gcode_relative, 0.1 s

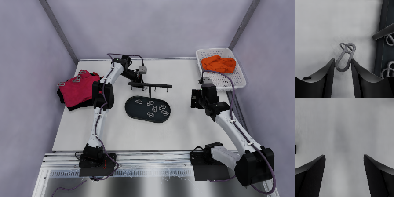R 286 -264 144, 73 -1 -69, 0 -100 1, 60. L 471 57 59, -12 -81 -57, -99 7 10, 26. Camera -177 13 955, 52 1 -86, -1 -100 -2

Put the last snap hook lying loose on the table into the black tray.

T1 G91 G1 X0.0 Y0.0 Z0.0 A0.0 B0.0 C0.0 S60.3
T2 G91 G1 X0.5 Y4.7 Z2.4 A-1.0 B0.4 C0.4 S0.0
